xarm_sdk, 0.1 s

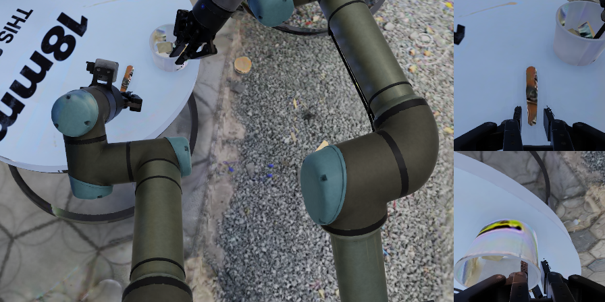R 686 151 559, -24 62 -75, -93 -38 -1, 18. L 627 294 534, 54 -19 -82, -39 -92 -4, 30. Camera 2 173 1655, 37 -7 -93, -19 -98 0
right.set_servo_cartesian([685.8, 151.5, 558.8, -178.9, 41.4, -67.2])
right.set_gripper_position(174)
left.set_servo_cartesian([627.4, 294.4, 533.9, -177.2, -34.5, -24.3])
left.set_gripper_position(288)

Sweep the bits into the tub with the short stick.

right.set_servo_cartesian([685.5, 151.5, 561.6, -179.1, 41.5, -67.3])
right.set_gripper_position(170)
left.set_servo_cartesian([627.2, 294.8, 534.0, -177.1, -34.5, -24.3])
